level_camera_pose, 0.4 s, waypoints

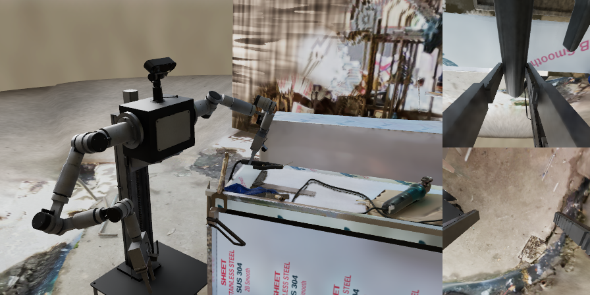R -258 964 1180, 27 95 -19, 6 -21 -98, 92. L 150 742 1830, -31 95 9, -29 0 -96, 26. Base. Camera 819, 0 34 94, 100 0 0
R435741545527595481506479402092 L537685707469595509471500404026 B500500500

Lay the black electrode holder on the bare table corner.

L544683740470595509471500404000 B500500501
